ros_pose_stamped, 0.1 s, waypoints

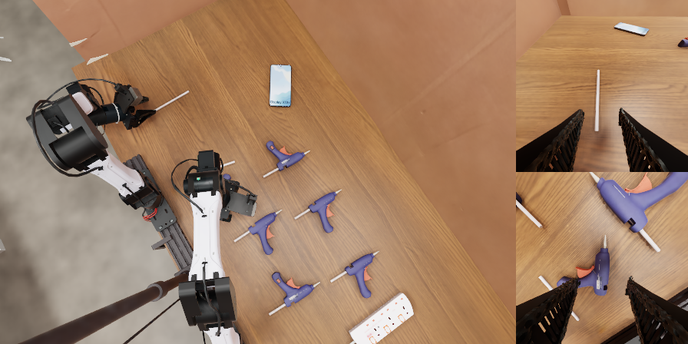R 202 108 78, 12 -14 -98, -69 -72 1, 61. L 136 516 65, 84 0 -55, 2 -100 2, 45. Camera 218 -18 999, 11 17 -98, 85 -52 1
right_pose: {position: {x: 0.2020, y: 0.1080, z: 0.0784}, orientation: {x: 0.925, y: -0.370, z: 0.083, w: 0.041}}
right_gripper: {position: 0.0614}
left_pose: {position: {x: 0.1358, y: 0.5164, z: 0.0655}, orientation: {x: 0.880, y: 0.012, z: 0.474, w: 0.005}}
left_gripper: {position: 0.0449}

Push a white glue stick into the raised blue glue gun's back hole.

right_pose: {position: {x: 0.2021, y: 0.1114, z: 0.0701}, orientation: {x: 0.921, y: -0.373, z: 0.098, w: 0.048}}
right_gripper: {position: 0.0624}
left_pose: {position: {x: 0.1355, y: 0.5165, z: 0.0651}, orientation: {x: 0.880, y: 0.015, z: 0.474, w: 0.005}}
left_gripper: {position: 0.0439}
